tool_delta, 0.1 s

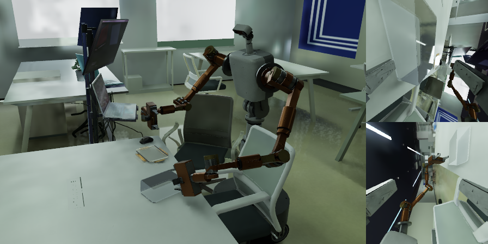R -154 655 1814, 37 -2 -93, 2 100 -1, 84. L -42 791 1370, -58 44 68, -29 -90 33, 84. Camera 896, 0 34 94, 100 0 0

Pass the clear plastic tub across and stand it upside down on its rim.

R497502505500499500500 L496496504501499499500
